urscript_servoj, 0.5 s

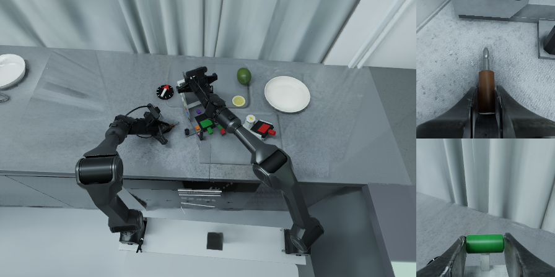R joints 45 132 -124 -61 15 63, 530 134 172, 85 49 -20, 50 -86 0, 32. L joints 9 97 -55 -63 46 105, 379 217 12, 43 -55 -71, -79 -61 -1, 13. Camera -115 28 873, 47 2 -88, 6 -100 1
servoj([0.7803, 2.3109, -2.1588, -1.0685, 0.2594, 1.1003]) # right
rq_move(173) # right
servoj([0.1636, 1.7002, -0.9525, -1.0967, 0.7973, 1.8332]) # left
rq_move(221) # left

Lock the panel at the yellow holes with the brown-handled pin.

servoj([0.7925, 2.2131, -2.0650, -0.8649, 0.3149, 0.9087]) # right
rq_move(255) # right
servoj([0.1593, 1.6602, -1.0028, -1.0213, 0.8412, 1.7212]) # left
rq_move(255) # left
